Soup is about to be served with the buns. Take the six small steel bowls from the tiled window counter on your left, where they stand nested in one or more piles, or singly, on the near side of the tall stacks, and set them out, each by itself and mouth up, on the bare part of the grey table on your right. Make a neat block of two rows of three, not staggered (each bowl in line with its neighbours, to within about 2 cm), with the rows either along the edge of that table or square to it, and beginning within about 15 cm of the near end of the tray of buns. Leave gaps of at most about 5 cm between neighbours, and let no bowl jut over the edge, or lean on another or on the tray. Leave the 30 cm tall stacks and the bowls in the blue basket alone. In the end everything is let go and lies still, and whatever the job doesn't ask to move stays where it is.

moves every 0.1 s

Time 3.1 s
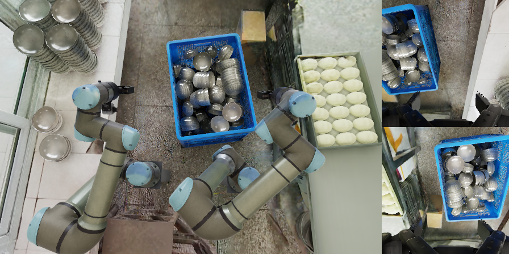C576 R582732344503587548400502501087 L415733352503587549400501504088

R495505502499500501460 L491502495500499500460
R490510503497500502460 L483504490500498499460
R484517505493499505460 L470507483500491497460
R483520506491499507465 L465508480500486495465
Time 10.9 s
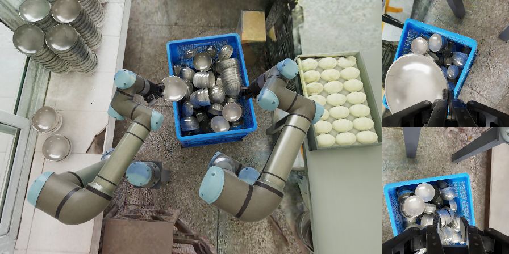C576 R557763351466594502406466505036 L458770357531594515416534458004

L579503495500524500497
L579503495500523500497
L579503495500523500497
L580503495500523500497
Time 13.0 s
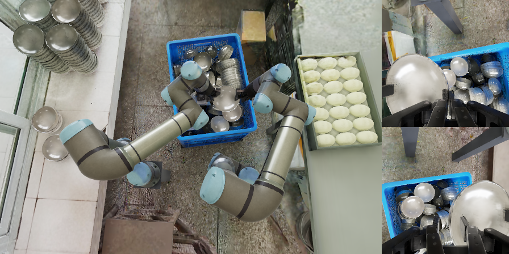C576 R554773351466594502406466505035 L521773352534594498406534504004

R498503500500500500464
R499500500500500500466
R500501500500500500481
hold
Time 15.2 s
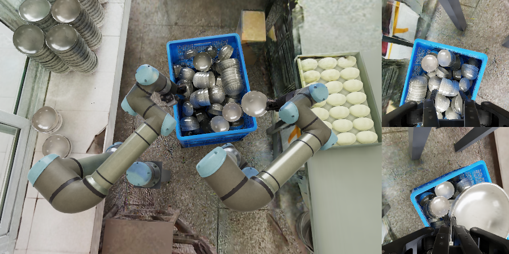C576 R591778340467594511411466530003 L481759350533594509413534464036

R570507471500525500497 L432502494498472500500
R570507471500525500497 L432503494497473500500
R570508471500526500497 L432503493497473500500
R569508470500527500497 L432503492497473500500
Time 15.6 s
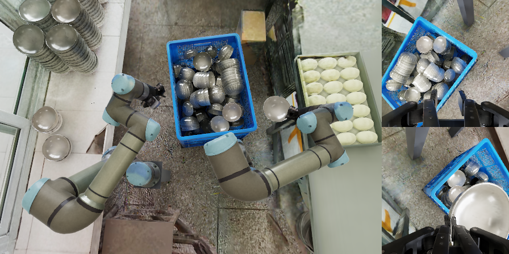C576 R620781328474594522428466560003 L453759347528594518434532432036

R569509469501527500497 L431503492498472500500
R568509467501527500497 L432503491497472500500
R567509465500527500497 L432503491497473500500
R566508463500528500497 L433503490497473500500
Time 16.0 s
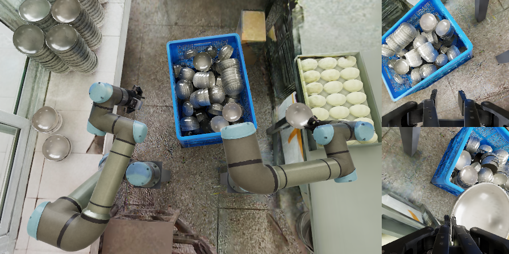C576 R645784316483594529453466581003 L428759344521595524461530413036

R566508461500528500497 L432503490497473500500
R564508458501528500497 L432503488497472500500
R563509457500528500497 L432503488497472500500
R562509454500528500497 L432502488498472500500
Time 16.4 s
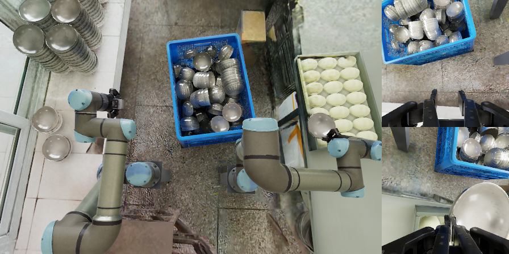C576 R668788300494594534484466593003 L403760340512596527494527404036

R561509453500529500497 L433502488497473500500
R558508450500529500497 L433502487497473500500
R556509449500529500497 L433502486497473500500
R556509447500529500497 L433502485498473500500
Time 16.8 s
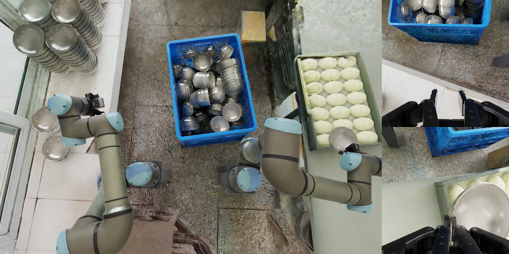C576 R687791284505594534515466593003 L381760336504596526523525406036

R555510446500529500497 L433502485498473500500
R555511446500530500497 L434502484497472500500
R555513447500530500497 L433502484497472500500
R553521452500529499497 L434502484498473500500
